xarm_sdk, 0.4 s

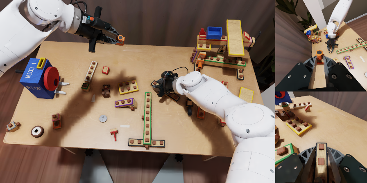R 585 -104 14, 40 59 -70, 83 -56 0, 31. L 578 59 332, 24 -73 -64, -89 10 -44, 14. Camera 105 -46 829, 47 3 -88, 7 -100 0
right.set_servo_cartesian([585.2, -104.4, 13.9, -180.0, -45.7, 55.9])
right.set_gripper_position(323)
left.set_servo_cartesian([578.1, 58.6, 332.5, -145.8, -38.7, -119.2])
left.set_gripper_position(148)

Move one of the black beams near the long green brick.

right.set_servo_cartesian([585.4, -103.5, 14.1, -180.7, -45.6, 56.7])
right.set_gripper_position(523)
left.set_servo_cartesian([578.1, 58.7, 332.5, -145.8, -38.8, -119.1])
left.set_gripper_position(0)
